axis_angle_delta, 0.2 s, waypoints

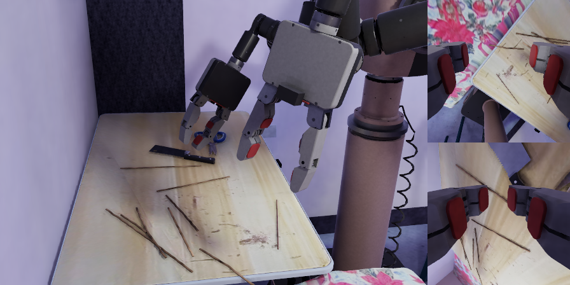R 523 -142 64, 53 20 -82, -77 -28 -57, 36. L 419 414 254, 28 1 -96, 61 -77 17, 106. Camera 632 1169 659, -13 -90 -41, -99 14 0

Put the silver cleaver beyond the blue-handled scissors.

right position: -0.1 0.1 -1.4; rotation: -0.34 0.94 -0.05 0.5; gripper: 3.5
left position: 0.0 0.0 0.0; gripper: 10.5
